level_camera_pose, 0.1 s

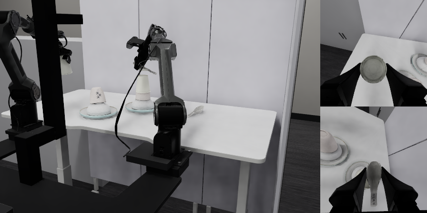R -104 203 1474, -41 73 54, 41 -38 83, 36. L -470 180 1466, 13 64 75, 98 3 -20, 58. Camera 426, 0 27 96, 100 -1 0
R474551619459573554541462583036 L383545616513564575598503480058

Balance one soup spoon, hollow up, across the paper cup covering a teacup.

R470551618458574553542464583026 L383545616513564575598503480056
